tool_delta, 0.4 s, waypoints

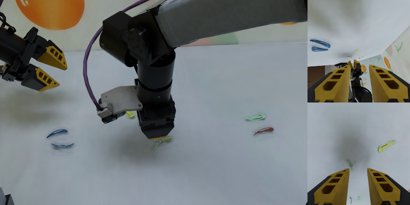R -2 480 361, -5 100 6, -21 -7 98, 35. L -199 434 451, 73 69 0, 24 -25 94, 35. Camera 530, 0 76 65, 100 0 0

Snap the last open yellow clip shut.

R492489507509496495501 L500500500500500500501
